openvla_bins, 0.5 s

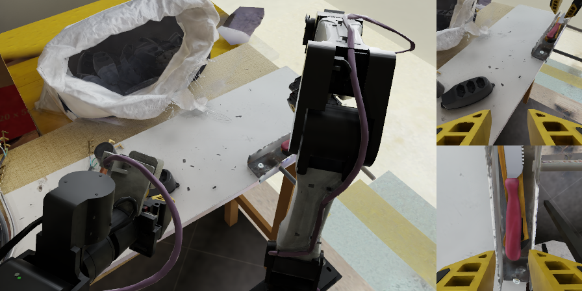R 187 -55 825, -1 52 85, 55 71 -43, 27. L -99 78 593, 35 -31 89, 92 30 -26, 29. Camera 701, 0 -63 -78

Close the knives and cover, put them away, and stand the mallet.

125 123 97 148 132 125 72 128 128 128 128 128 128 81
